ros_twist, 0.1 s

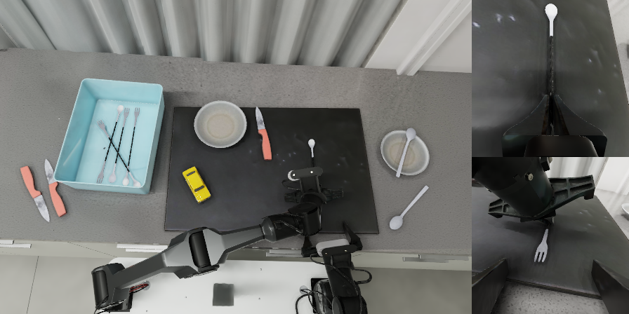R 165 -273 23, 93 9 -37, 14 -98 11, 100. L 282 -253 19, 58 -32 -75, 2 -91 40, 4. Camera 0 -1 921, 38 -2 -93, 3 -100 3

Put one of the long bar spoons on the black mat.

right_twist: {linear: {x: 0.000, y: 0.000, z: 0.000}, angular: {x: 0.00, y: 0.00, z: 0.00}}
right_gripper: {position: 0.100}
left_twist: {linear: {x: -0.002, y: -0.007, z: 0.022}, angular: {x: -0.06, y: -0.04, z: -0.02}}
left_gripper: {position: 0.015}
